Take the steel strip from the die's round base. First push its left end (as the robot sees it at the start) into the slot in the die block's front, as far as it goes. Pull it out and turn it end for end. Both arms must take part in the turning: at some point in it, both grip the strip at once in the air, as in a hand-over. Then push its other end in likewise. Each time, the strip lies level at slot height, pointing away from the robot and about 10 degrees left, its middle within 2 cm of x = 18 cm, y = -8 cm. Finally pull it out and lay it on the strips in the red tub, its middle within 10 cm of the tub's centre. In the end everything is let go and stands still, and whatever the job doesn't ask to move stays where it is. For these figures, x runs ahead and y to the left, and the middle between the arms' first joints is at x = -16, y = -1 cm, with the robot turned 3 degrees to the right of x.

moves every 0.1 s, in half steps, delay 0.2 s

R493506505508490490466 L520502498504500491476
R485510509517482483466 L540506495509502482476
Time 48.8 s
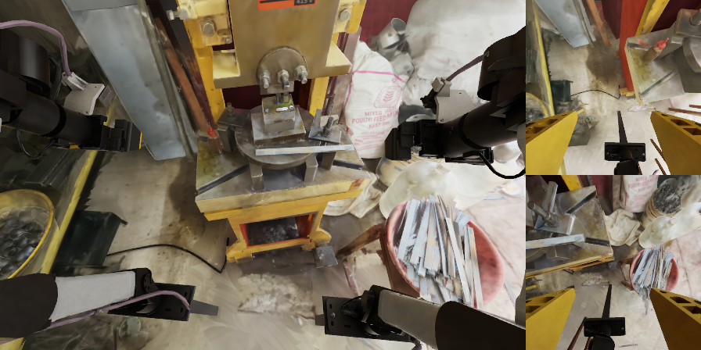C555 R576589324505589545600500490094 L414586334502588547600502493094

R479510508524474475484 L557508492513502473489
R476502502527470469500 L571502487517502469500
R478502502526468467500 L575498486518502466500
R480506504524470465500 L575500486516502465500
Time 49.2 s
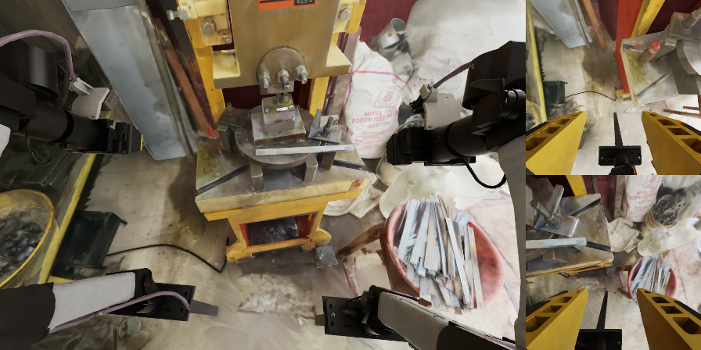C555 R574592327506584554600494498061 L418588334507586550600496493070

R481510506522470465500 L575502486514502463500
R481510506522470465500 L574502484514502463500
R481510506524470465500 L572502485514502463500
R479508506524470465500 L572502483512502463500
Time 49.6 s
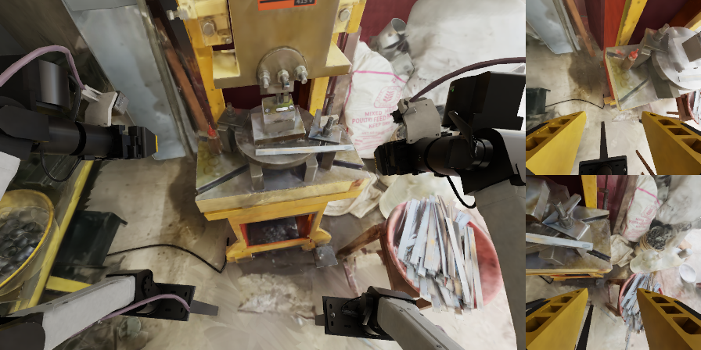C555 R570594329509573568597478511061 L428589333520579558598482491070

R478508504524468465500 L570504483512502463500
R479510506524468465500 L570506483510502464500
R477510506524468465500 L568506482510502464500
R473510507524468465500 L568506482510502464500
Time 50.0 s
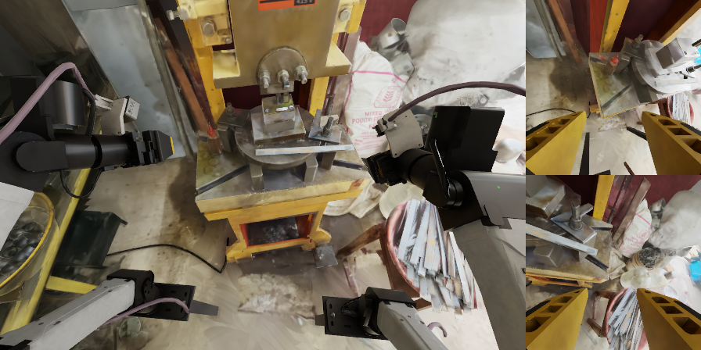C555 R566596331508560579589460521061 L439590332533569565594468487070

R473510507524468465500 L566506482508502464500
R471510507524468465500 L564508482506500464500
R469512508524466465500 L562508483506500464500
R465512506524464465500 L558510483506498466500
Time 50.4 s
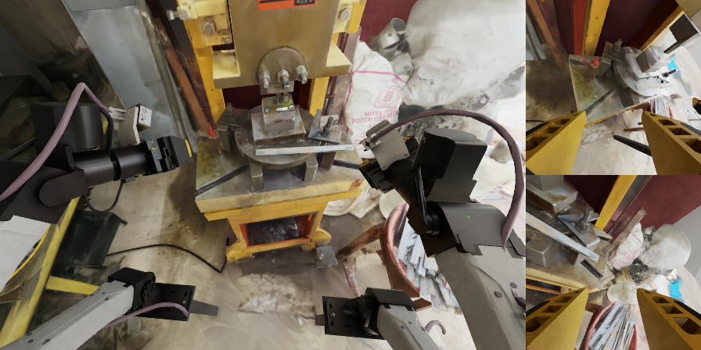C555 R564599333506546588578442525061 L450591331545556569587454481070

R465512506524462465500 L552510486506496468500
R463512507524462465500 L551510489506494468500
R461512507524462465500 L549512489506494468500
R463514507524464465500 L547512489507494470500
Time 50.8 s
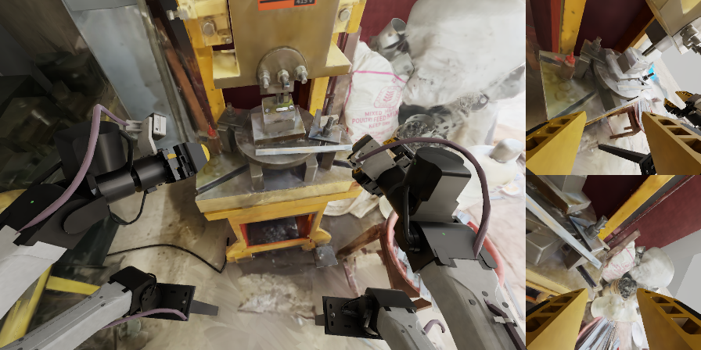C555 R560601335498532595562426526061 L461592329557542571577441474070

R463514507524464465500 L547514491507494470500
R465514506524464465500 L545512492507494470500
R467516506522464465500 L545514492505492471500
R469520506521466468500 L541514493505492473500
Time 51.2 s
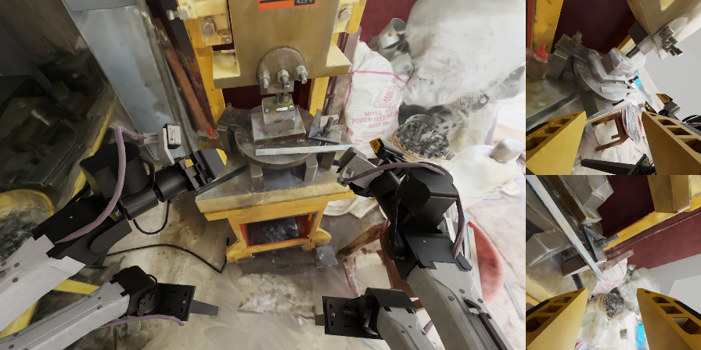C555 R555603337486518597544413522061 L472593327564527572565431468070

R474516503514474475500 L526516499501492482500
R474514501516472475500 L507518503497492492500
R472512505522472474500 L496510503497494496500
R472514505523470471500
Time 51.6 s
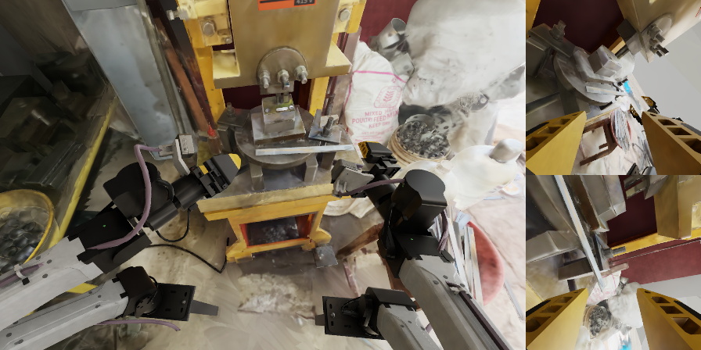C555 R551606338474511596529406519061 L479594326566516574556425466070

R472522503517472472500
R476518500516474475500
R478512500516476477500
R480510500514478479500
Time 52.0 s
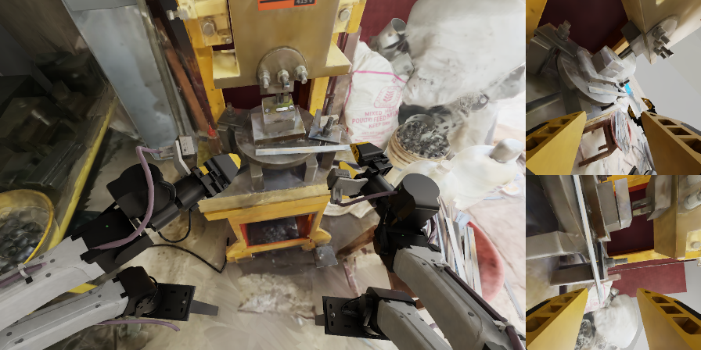C555 R548608340463504593515402510061 L479595326564516575556424468070

R480512500514478479500
R484510499513482483500
R489508498508486488500
R493504495503492493500
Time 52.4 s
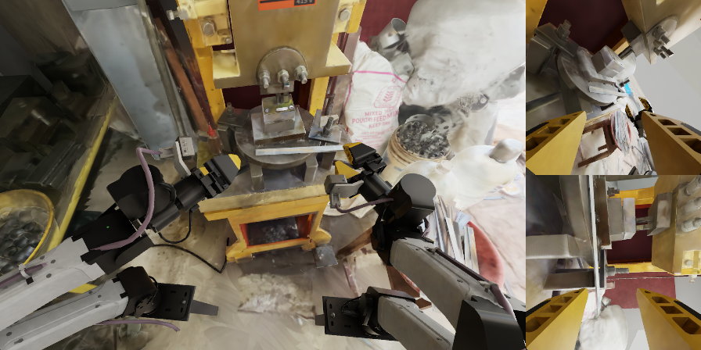C555 R545609341454500589504400502061 L479595326564515575556424468070

R497498496503496495500
R499496496
R500496498
R500496498
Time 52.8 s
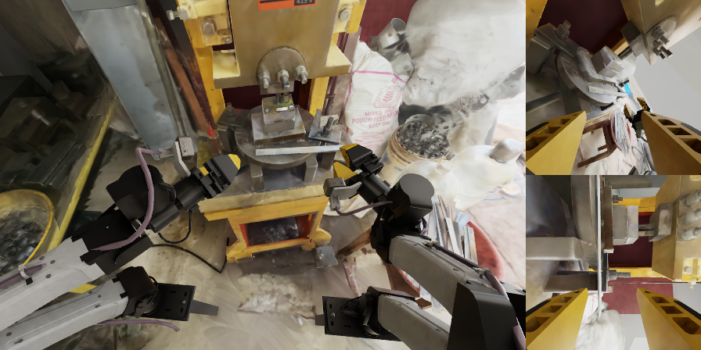C555 R544610341451500587501400501061 L479595326564515575556424468070

R502496498
R502496500
hold
hold
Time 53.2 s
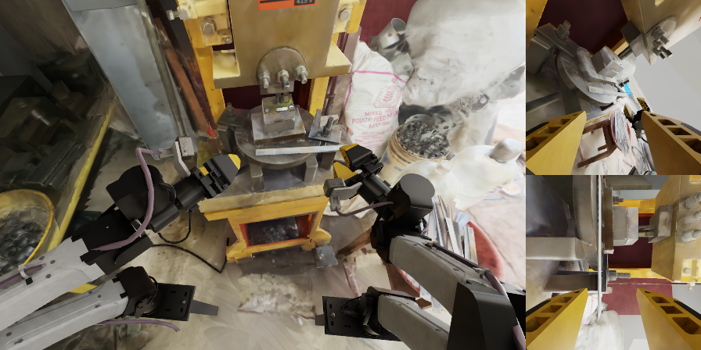C555 R544610341450500587500400500061 L479595326564515575556424468070

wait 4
R491512520
R485524539
R487530539
R483520542496502501490
R484500546504502499490
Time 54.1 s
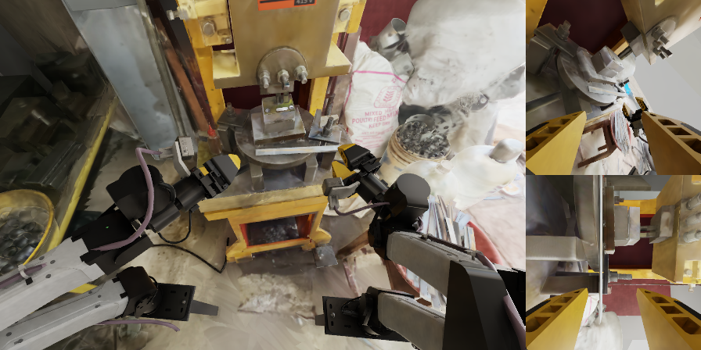C555 R543613343449500586500400500061 L479595326564515575556424468070

R485496550506502499494
R491494540
R490490536504504501490
R488486535504504501490
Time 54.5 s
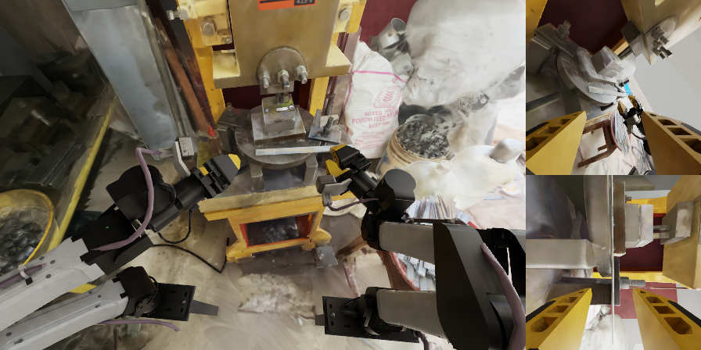C555 R541617347449502586500400502051 L479595326564515575556424468070

R488488535504504501495
R490488532
R490488532
R490488532
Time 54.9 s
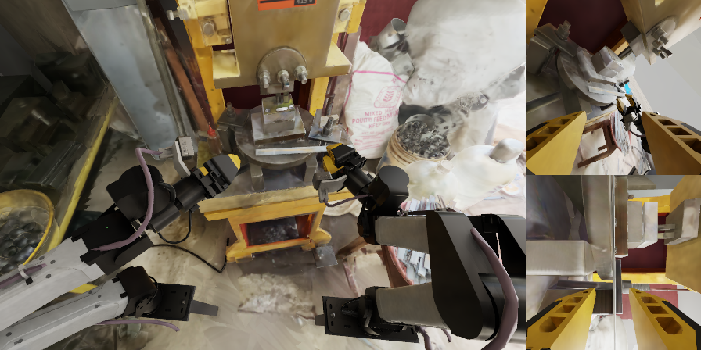C555 R539618350449501586500400502041 L479595326564515575556424468070

R490488532
R492488526
R494486521
R495486519
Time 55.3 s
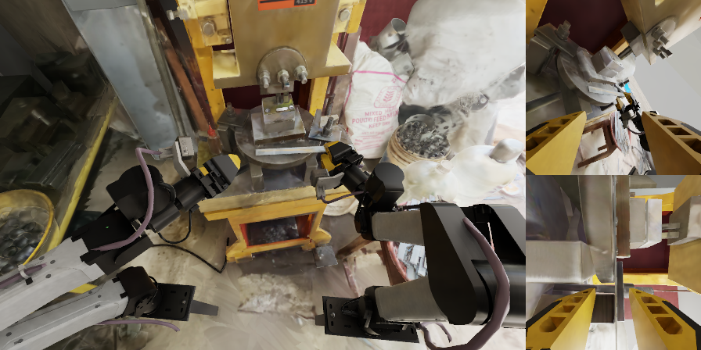C555 R538618353449502586500400502041 L479595326564515575556424468070

R495486517
R495486517
R495486517
R496488513
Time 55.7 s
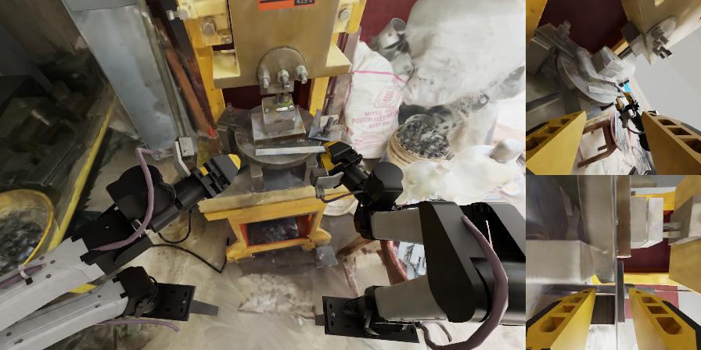C555 R538618353450501586500400502041 L479595326564515575556424468070

R499494508
R501498506
R503498504
R503498504
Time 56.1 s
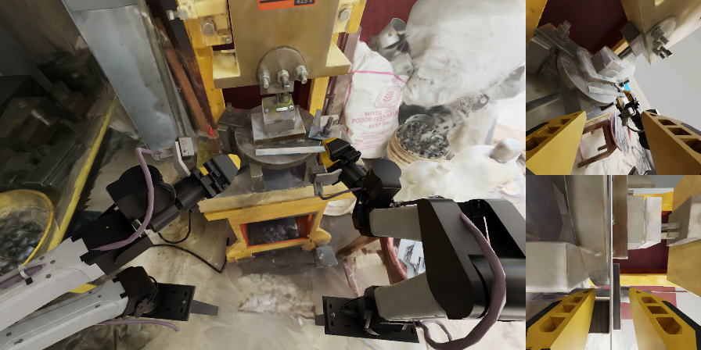C555 R537617355450500586500400500041 L479595326564515575556424468070

R505498503
R503498504
R502498502
R502498502
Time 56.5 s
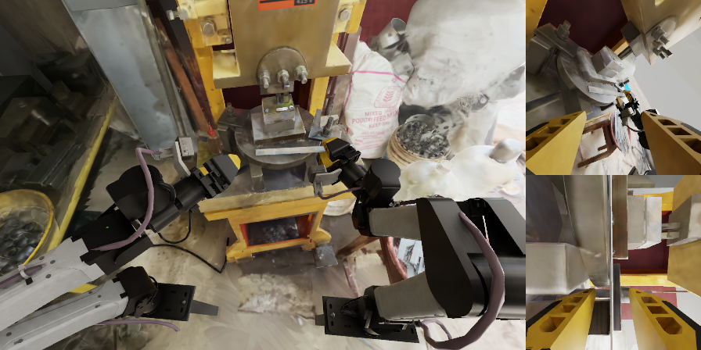C555 R537617355449500586500400500041 L479595326564515575556424468070

R504498501
R502498502
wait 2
R502498502500502500460
R502498502500502500460
R502498502502500500484
hold
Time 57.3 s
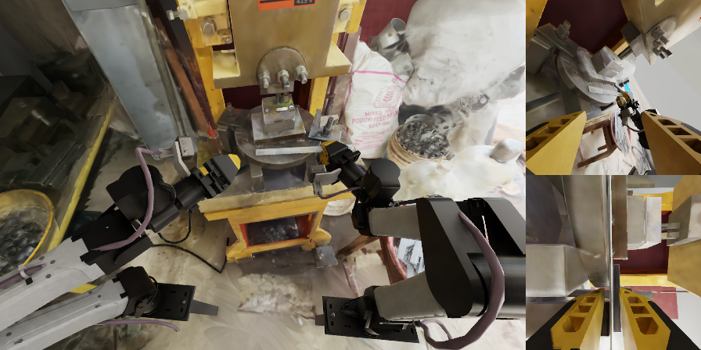C555 R537617355449500586501400500010 L479595326564515575556424468070

hold
hold
hold
hold
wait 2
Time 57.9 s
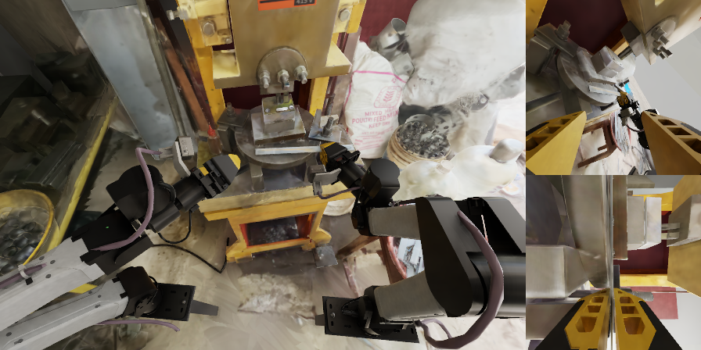C555 R537617355449500586501400500002 L479595326564515575556424468070

R504496475
R506494452
R492490424496492501498
R477494405492482501498
R474506423492482501498
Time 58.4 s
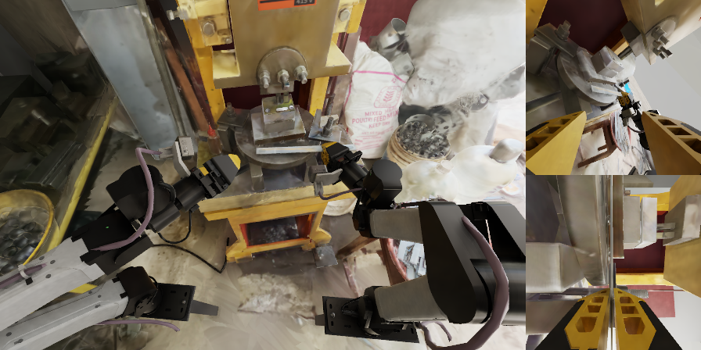C555 R537614353450498587501400498002 L479595326564515575556424468070

R458508426491474504498
R445518419485466507498
R437512410485462509498
R428506405486456511498
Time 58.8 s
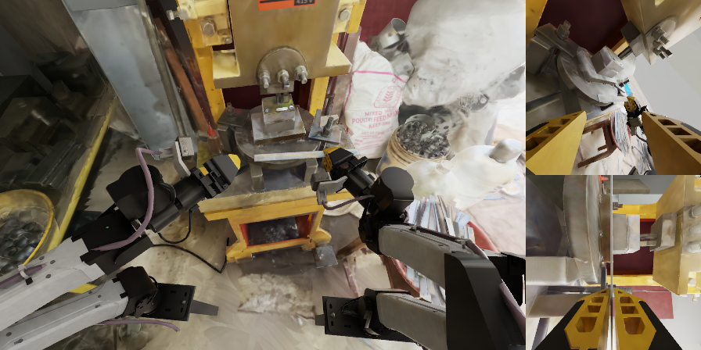C555 R536610344447499585501400499002 L479595326564515575556424468070

R421510402484454511498
R421514402481454509498
R423514402481454509498
R425514402481454509498
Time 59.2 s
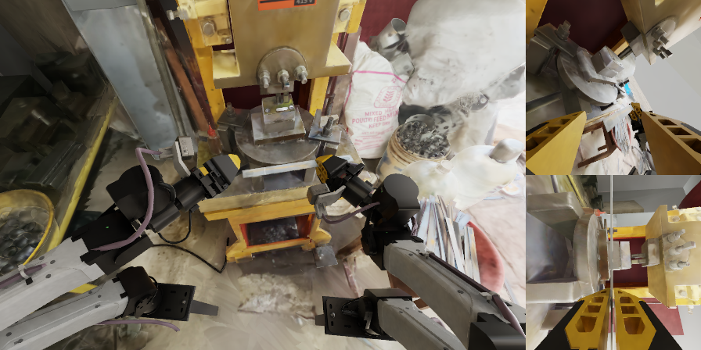C555 R528607334435499576504400502002 L479595326564515575556424468070

R430516403481456509498
R430518403479456510498
R432520403479456510498
R434522406477456508498
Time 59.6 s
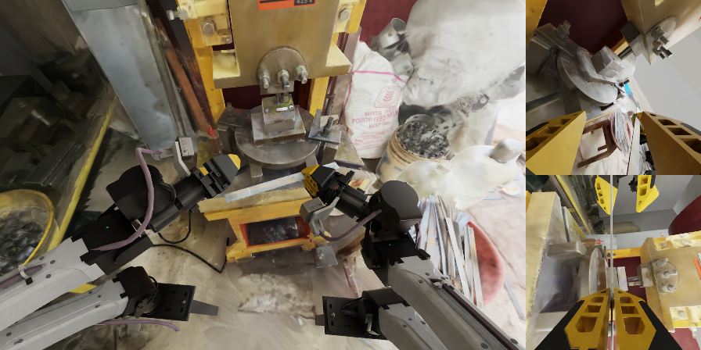C555 R518603322422498563507400506002 L479595326564515575556424468070

R437524408477458506498
R438520407477458506498
R441516411479458508498
R462520436439470523498
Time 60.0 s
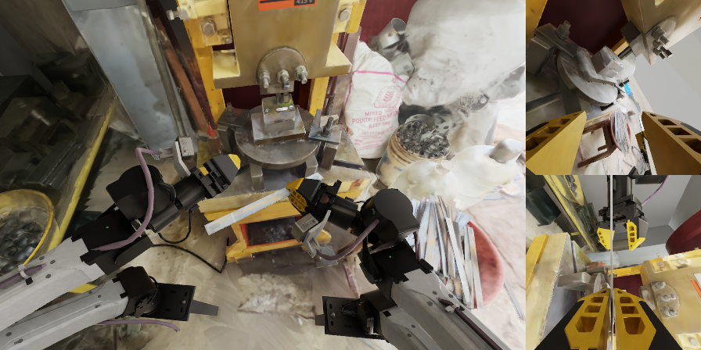C555 R507601310412498548510401513003 L479595326564515575556424468070

R480526459397478537498
R491528473364484547498
R492530477347482552498
R492530477339482556498
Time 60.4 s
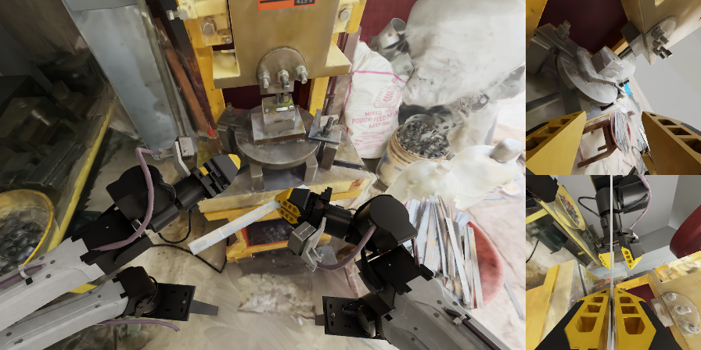C555 R502598303408495538520410538003 L479595326564515575556424468070

R492530477333482557498
R494530477333484557498
R494528477332484559498
R494528479334484559498
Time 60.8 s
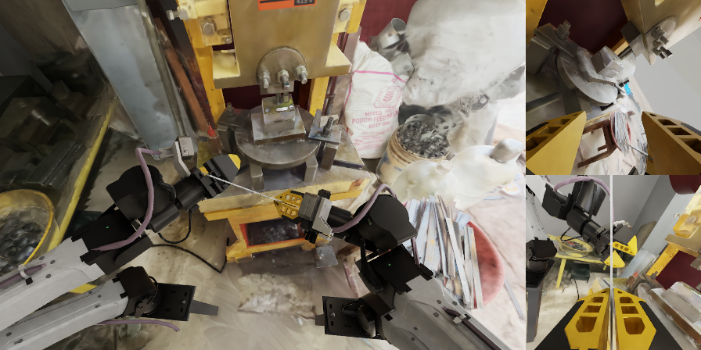C555 R502598303408495538537465586003 L479595326564515575556424468070

R494526479334484559498
R494526477334484559498
R494528479334484559498
R494526479336484558498
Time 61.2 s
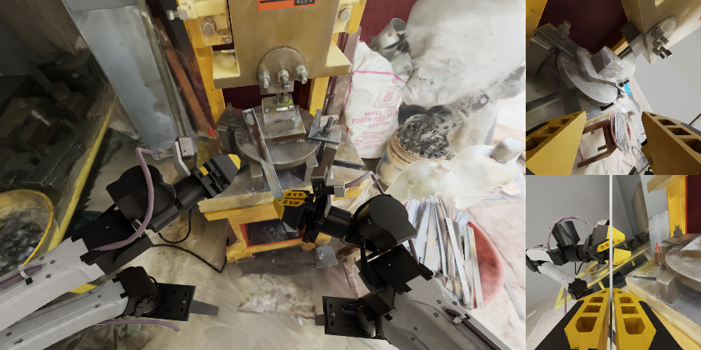C555 R502598303408496538532546583003 L479595326564515575556424468070

R494528479336484558498
R476530500379486540498
R462532517425486524498
R456534524457488508498
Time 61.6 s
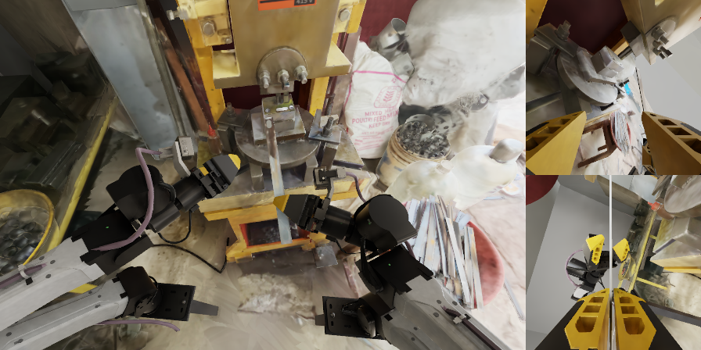C555 R502597304408495538507596528003 L479595326564515575556424468070

R465518521478492504498
R474498515494494503498
R482496513498494502498
R486502511498494500498
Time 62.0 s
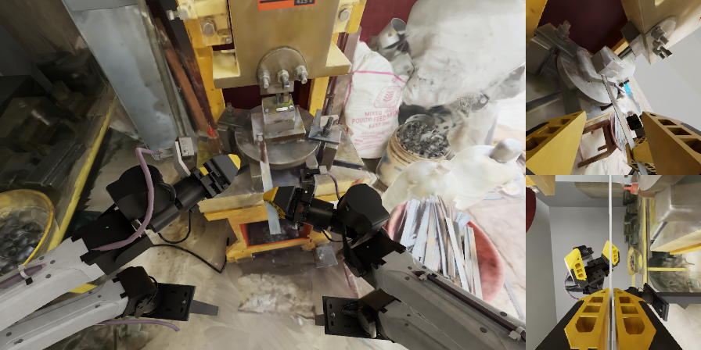C555 R496603310407499537500600502003 L479595326564515575556424468070

R487502506500492500498
R491500504502492500498
R490500502502492500498
R490500500502492500498
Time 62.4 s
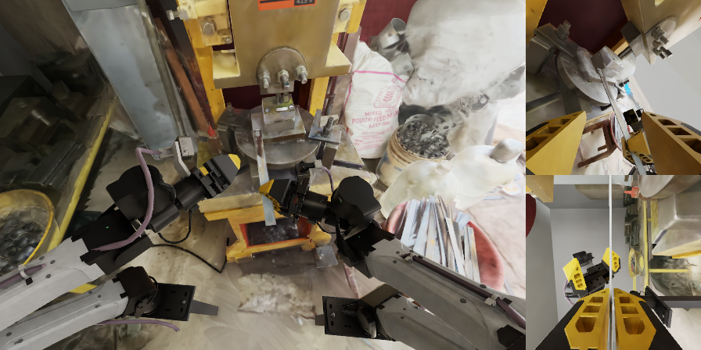C555 R495603314407499537499600501003 L479595326564515575556424468070

R492500501502492500498
R493500495502492500498
R496500491502492500498
R498498488502492500498
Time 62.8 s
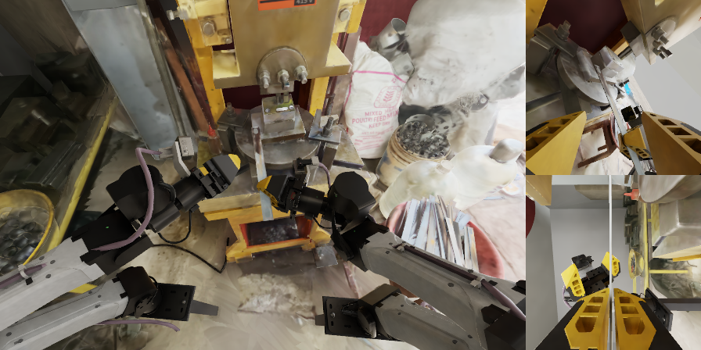C555 R493603316407499537500600501003 L479595326564515575556424468070

R498498486502492500498
R498498486502492500498
R498500486502492500498
R498500488502492500498
R498500490502494500498
R499500492
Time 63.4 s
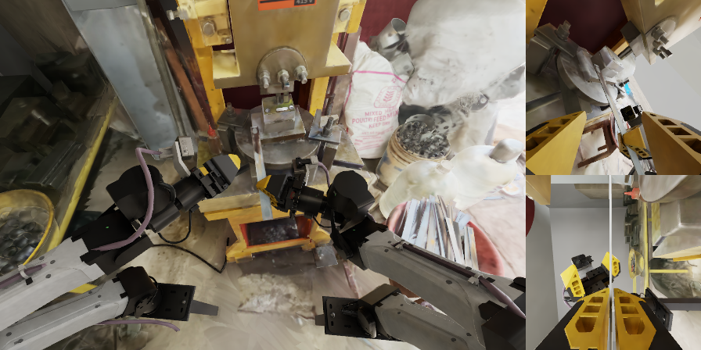C555 R493603316407499536499600501003 L479595326564515575556424468070

R499500496
hold
hold
hold
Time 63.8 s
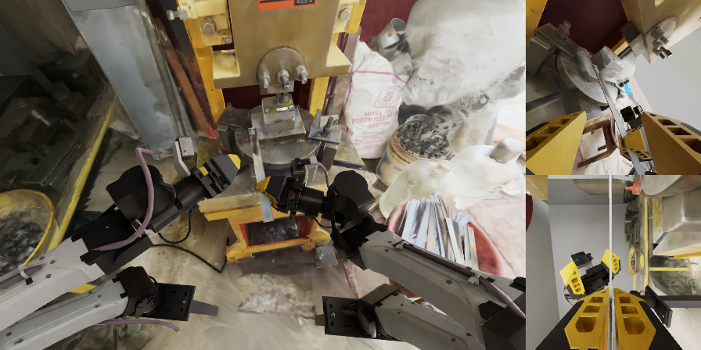C555 R493603315406499534499600501003 L479595326564515575556424468070

hold
R512500512
R523498524500504500498
R527498524
R523498514
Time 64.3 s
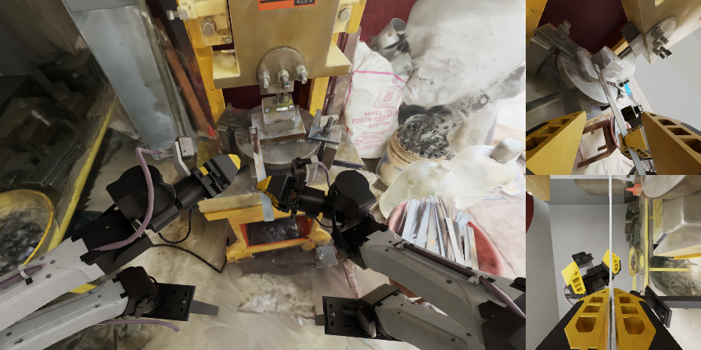C555 R494603316406499534499600502003 L479595326564515575556424468070

R516492507
R511490506
R508486509
R508482511
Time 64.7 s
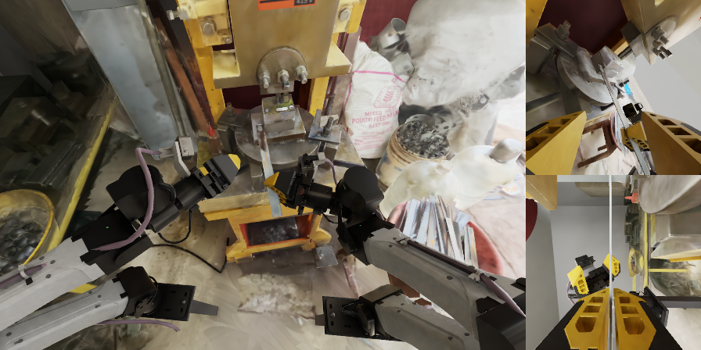C555 R498603318406499534499600502003 L479595326564515575556424468070

R508480511
R508478511
R510476510
R510474512502506502498
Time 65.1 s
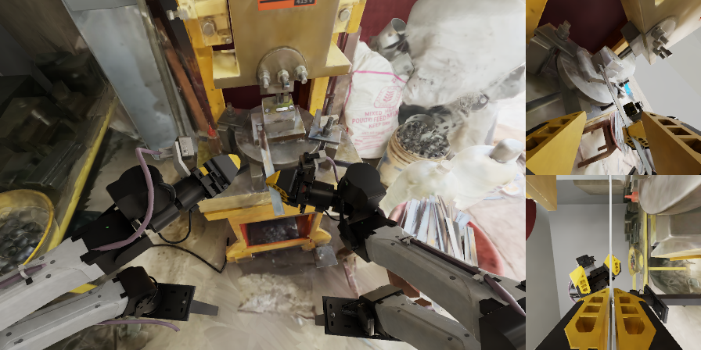C555 R498602318405500532500600500003 L479595326564515575556424468070

R511480514502506502498
R513488518504506501498
R514494520502506502498
R514500524502508502498
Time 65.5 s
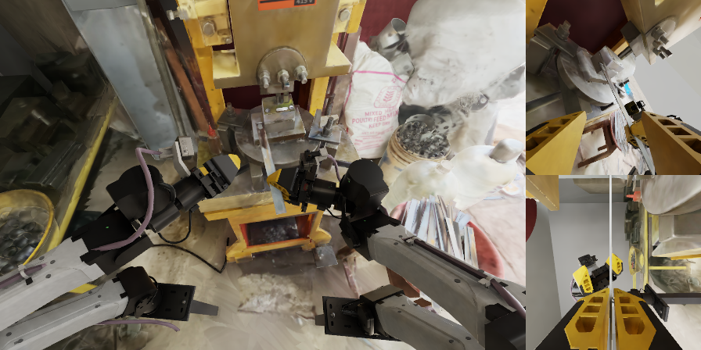C555 R499601318405500531500600500003 L479595326564515575556424468070

R509504519500506500498
R506504513
R504502509
R501502508
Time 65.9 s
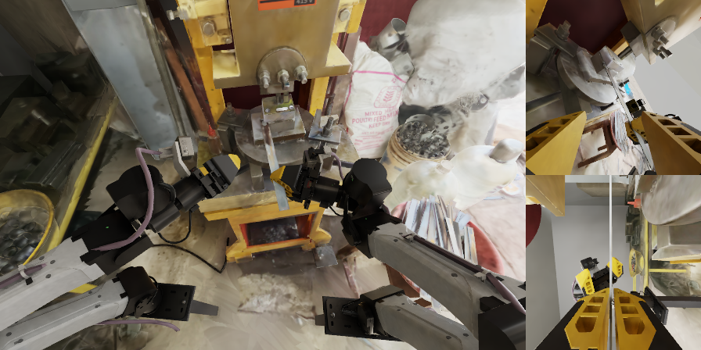C555 R501600320406499534499600502002 L479595326564515575556424468070

R499502508
R499502508
R499500506
hold
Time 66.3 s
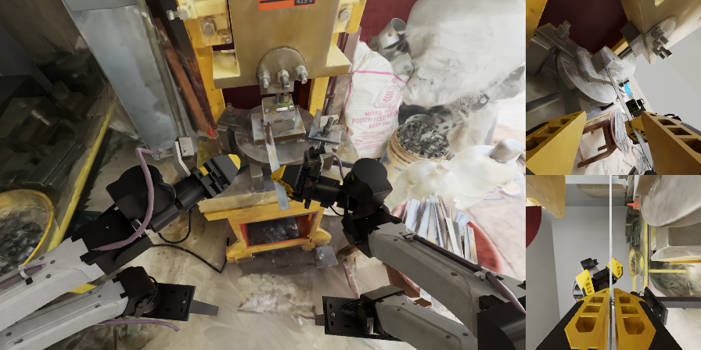C555 R501601321406499534499600502003 L479595326564515575556424468070

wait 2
R506498513
R513494526
R521494535
R520496531
